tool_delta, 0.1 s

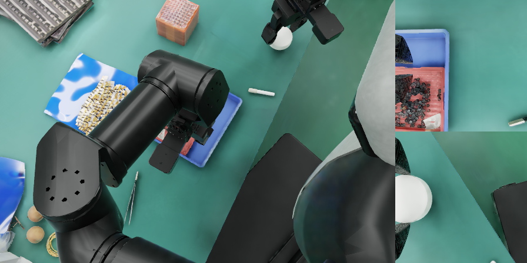R 218 917 499, 0 100 0, -86 0 -51, 62. L -9 918 227, 0 100 0, -86 0 50, 13. Camera 956, 0 97 25, 100 0 0

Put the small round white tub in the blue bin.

R505523483500499486458 L532509486499500493511
